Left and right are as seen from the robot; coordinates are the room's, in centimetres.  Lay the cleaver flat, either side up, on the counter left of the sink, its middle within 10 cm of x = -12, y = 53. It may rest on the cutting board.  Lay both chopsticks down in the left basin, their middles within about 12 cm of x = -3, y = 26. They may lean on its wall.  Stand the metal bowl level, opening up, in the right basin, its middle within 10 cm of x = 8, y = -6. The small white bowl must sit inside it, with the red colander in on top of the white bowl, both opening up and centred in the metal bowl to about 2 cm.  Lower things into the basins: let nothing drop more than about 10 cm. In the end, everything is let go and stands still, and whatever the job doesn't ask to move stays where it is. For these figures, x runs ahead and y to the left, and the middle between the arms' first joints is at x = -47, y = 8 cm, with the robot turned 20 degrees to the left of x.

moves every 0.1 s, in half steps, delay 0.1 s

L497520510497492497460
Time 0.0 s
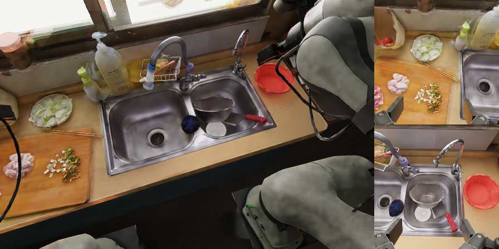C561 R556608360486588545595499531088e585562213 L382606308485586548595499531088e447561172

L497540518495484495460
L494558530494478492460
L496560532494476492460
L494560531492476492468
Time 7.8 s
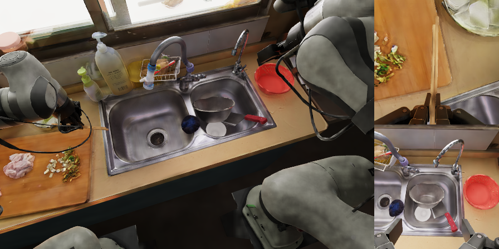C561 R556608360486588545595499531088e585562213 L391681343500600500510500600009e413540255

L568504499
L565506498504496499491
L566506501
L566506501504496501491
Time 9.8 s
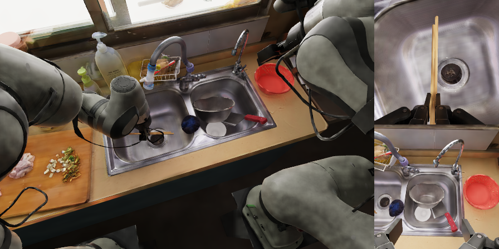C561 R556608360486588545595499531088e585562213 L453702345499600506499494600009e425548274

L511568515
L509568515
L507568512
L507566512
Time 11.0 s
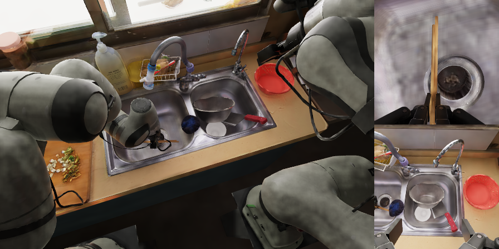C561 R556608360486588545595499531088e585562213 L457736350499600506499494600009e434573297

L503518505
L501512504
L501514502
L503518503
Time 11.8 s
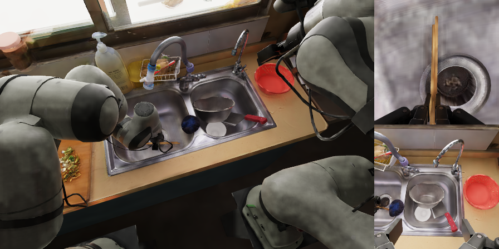C561 R556608360486588545595499531088e585562213 L458743351499600506499494600009e436579300

L500504500502500499519
L501504498500500500519
L501504498500500500510
hold
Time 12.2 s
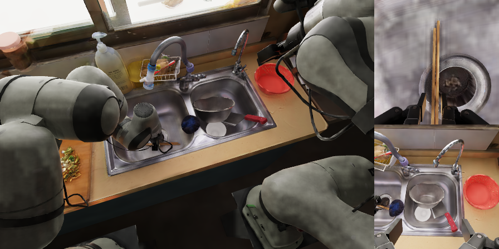C561 R556608360486588545595499531088e585562213 L458744351499600507499493600027e436580300

hold
hold
hold
hold
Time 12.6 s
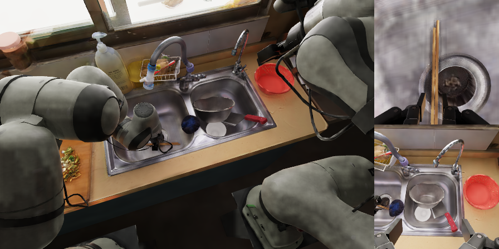C561 R556608360486588545595499531088e584561213 L458744351499600507499493600027e436579300

R512506503498502501500 L503470497
R524512504496506501500 L508440494
R533516507496506501500 L509420490
R533514509496506501500 L505422487
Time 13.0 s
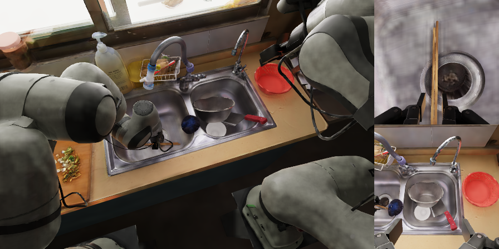C561 R559610361487589543596500528088e584561213 L459736351499600508499492600027e436574297

R535514509495506503500 L505432489
R538516512495506503500 L505430489
R527510509 L504450491
R525510507498506501500 L504450491
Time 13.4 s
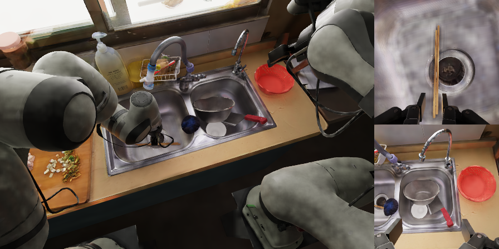C561 R566613362487590541597503524088e582558215 L461722349499600508499492600027e434562289

R529514508496508501500 L506444491
R541520511493508502500 L505424489
R527512509 L503444490
R525508508498504501500 L509454490
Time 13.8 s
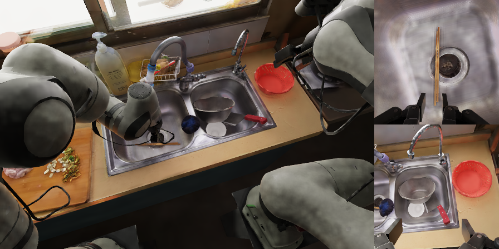C561 R572616363488591538598505519088e581555218 L462710348499600508499492600027e432554281

R531512506496506501500 L516450494498502499500
R541518511493508502500 L518426492
R527510509496504501500 L511444490
R525508508498504501500 L525462492498506499513
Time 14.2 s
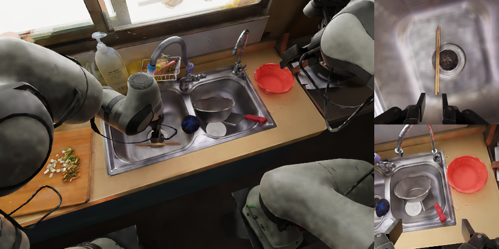C561 R578619365488593536599507515088e580553221 L465698347499600508500492600027e431548273

R531514506496506501500 L538466495500512500513
R541520509495508503500 L550446498500512500512
R526512511 L530458497499506502500
R532514510495506503500 L535474499498508499500
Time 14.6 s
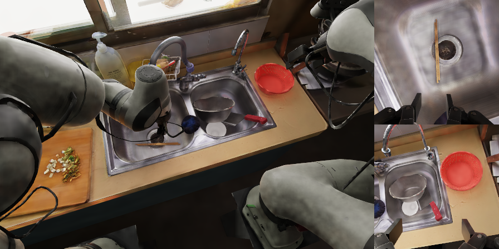C561 R584622366488593534599509510088e579549225 L473689347500600508506492599040e433545267

R549520511491510504500 L549482502498512499500
R564528515489512503500 L571476504500516500500
R560526516491510502500 L569480504499516502500
R556526515493510504500 L563490506500516500500
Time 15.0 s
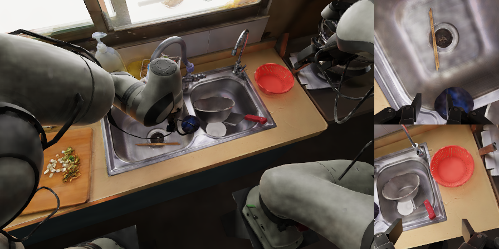C561 R595627368488595528599512501088e580544234 L486684347501600508517492598040e435545267

R559526513493512504500 L564494508500516500500
R560526516493512504500 L566492509500516500500
R556526515491510504500 L566492507499516502500
R558528515491510504500 L566494509499516502500
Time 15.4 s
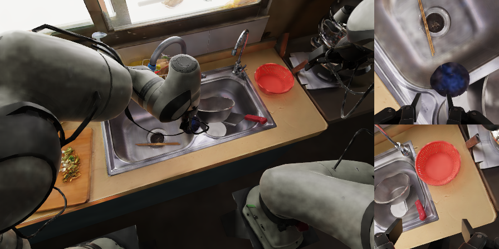C561 R606632370487596524599515493088e580540243 L499683348502600508527492596040e439547269

R558526517491512504500 L565496511500516500500
R548522514493510504500 L567498511500516500500
R545520512495508505500 L565498513500516500500
R535514509495506505500 L566500517501516498500
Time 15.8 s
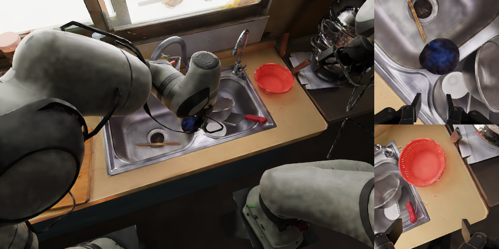C561 R617638373487597520597517484088e581537255 L513682350504600508539491592040e443551274

R531512508495506503500 L566502517501516498500
R513506507 L563506518502516499500
R503502503 L567508519502516499500
L565508521501516496500
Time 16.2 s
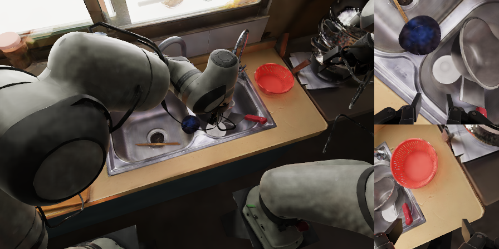C561 R622640374486597517596518480088e582536261 L530683353507599509551489586040e448558280

L562510524501516496500
L561512526501516496500
L564514523501514496500
L564514525501514496500
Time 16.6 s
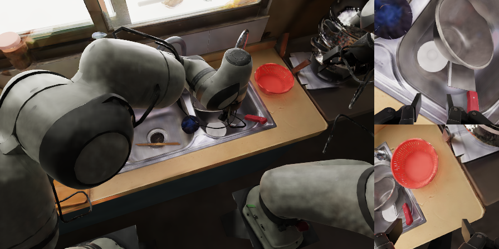C561 R622640374486597517596518480088e582536261 L541686357511599509559486580040e453565284

L561514528501514496500
L561514528501514496500
L559514526501514496500
L537510516501510498500
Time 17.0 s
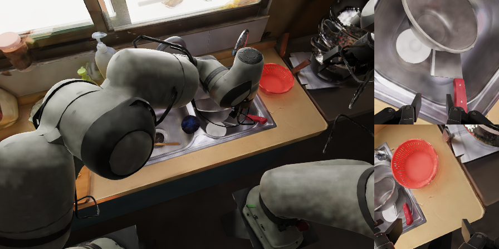C561 R622640374486597518596518480088e582536261 L554689361516598508566483573040e459574289

L529506516501508498500
L527502515501508498500
L531506514501506498500
L526508511501506498500
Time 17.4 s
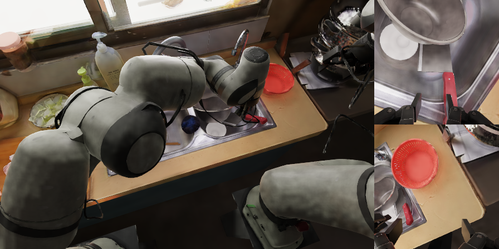C561 R622640374486597518596518480088e582536261 L561691364518598507570482569040e463581291

L514502510
L508500510
L511500507500502500500
L515502506501504498500
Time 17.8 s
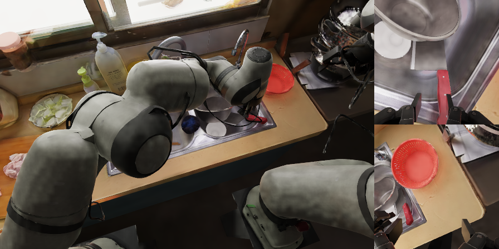C561 R622640374486597518596518480088e582536261 L565692365520598507572481567040e465585292

L513502507
L510502509500504500500
L512500509
L509500506
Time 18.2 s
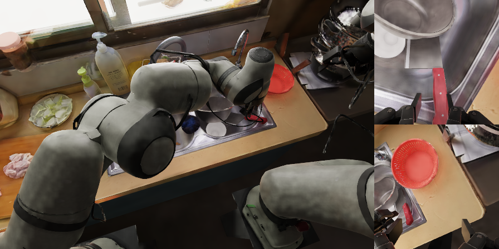C561 R622640374486597518596518480088e582536261 L568693366520598507573480565040e466588292

L501498504
L495498503
L495498503
L497498503
L497498503
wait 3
L497522510
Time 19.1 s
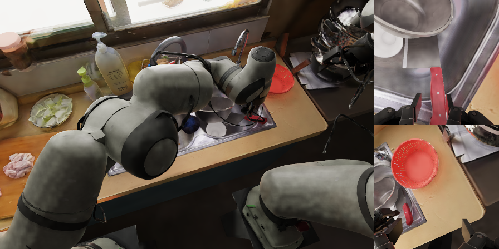C561 R622640374486597518596518480088e582536261 L569693367520598507573480565040e467592293

L497548520
L502562523
L507556520
L510538511
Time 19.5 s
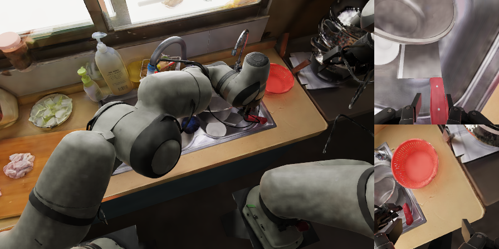C561 R622640374486597518596518480088e582536261 L568703370520598507573480565040e469598294

L508532508
L509534506
L509534504
L508520502501500498460
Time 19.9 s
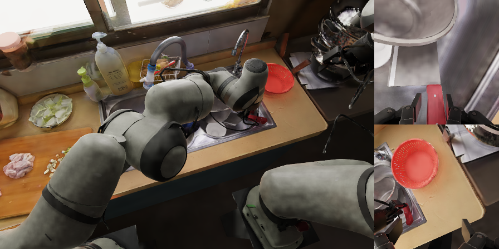C561 R622640374486597518596518480088e582536261 L570711371520598507574480565040e471605294

L503504503501500498460
L501496502501500498461
L498498499500500500470
L501498498500500500472
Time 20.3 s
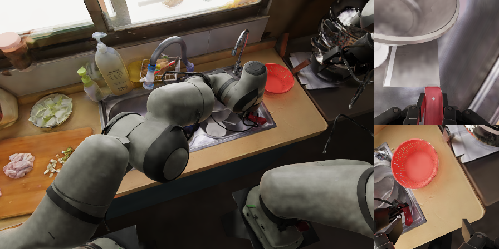C561 R622640374486597518596518480088e582536261 L570712372521598507573480565028e472607294

L501498498500500500472
L501498498500500500472
hold
hold
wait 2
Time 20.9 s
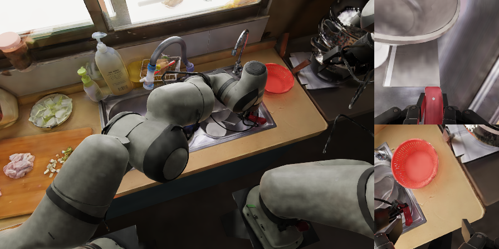C561 R622640374486597518596518480088e582536261 L570712371521598507574480565028e471607294

L506486493493500494490
L514472485487500488490
L515464483485500488490
L510464486487500488490
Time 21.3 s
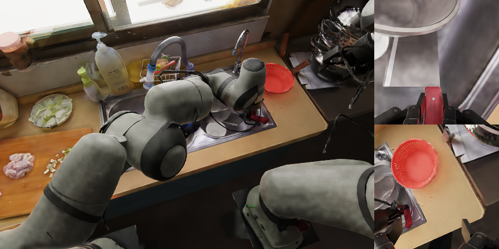C561 R622640374486597518596518480088e582536261 L572707369526596500572480567028e470605294

L518452478490502491490
L522438473493502494490
L525414467500500500490
L528406462
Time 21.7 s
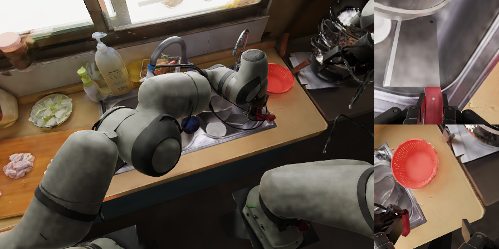C561 R622640374486597518596518480088e582536261 L577695364531595496571480567028e468597293

L512406455506496508490
L493410457508492510490
L460418456513488514490
L441426456517486515490
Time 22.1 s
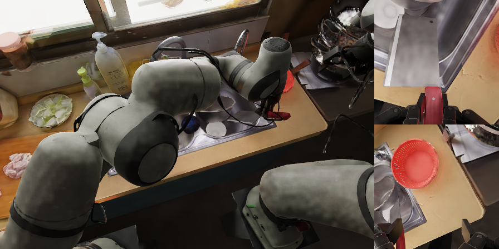C561 R622640374486597518596518480088e582536261 L577675355524597503569481569028e467579286

L434444460517486515490
L444452463515486512490
L472476482509492506490
L492494498
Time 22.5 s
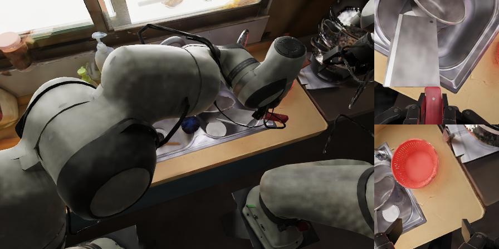C561 R622640374486597518596518480088e582536261 L566666347515598513565480573028e462563277

L506506508
L504502507
L503494503
L504494501
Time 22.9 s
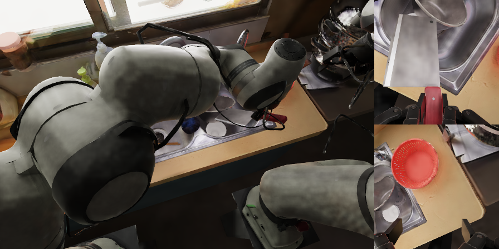C561 R622640374486597518596518480088e582536261 L565666348515598514564479574028e462562276

hold
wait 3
L476500496503494505490
L449504491504488509490
L429506486507482514490
